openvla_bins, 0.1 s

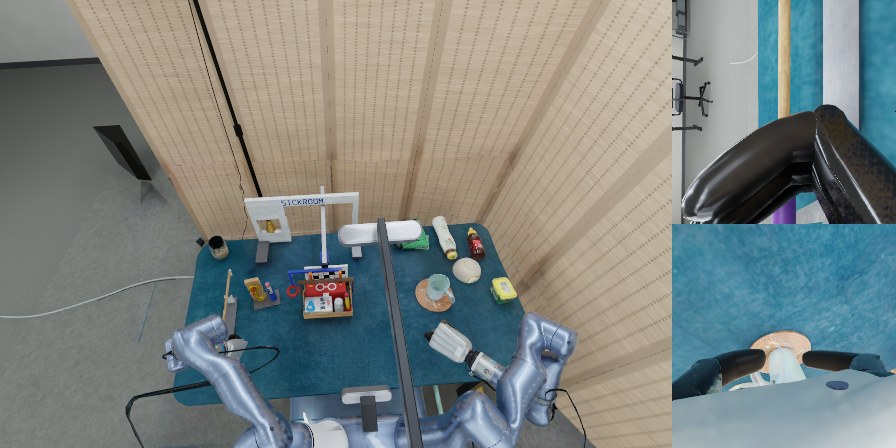R 333 365 1028, 0 23 97, -90 -42 10, 27, tips -6 96 116, -23 116 144, -25 79 89, -39 79 74, -58 82 68. L -417 442 1143, -73 18 66, 67 41 62, 17, tips 2 98 117, 24 113 142, 24 77 86, 39 75 74, 56 75 66. Camera 1249, -3 -62 -79

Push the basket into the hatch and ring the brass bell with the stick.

128 128 128 128 128 128 79 128 128 128 128 128 128 128 128 128 128 128 128 128 128 128 135 123 112 127 130 127 0 128 128 128 128 128 128 128 128 128 128 128 128 128 128 128
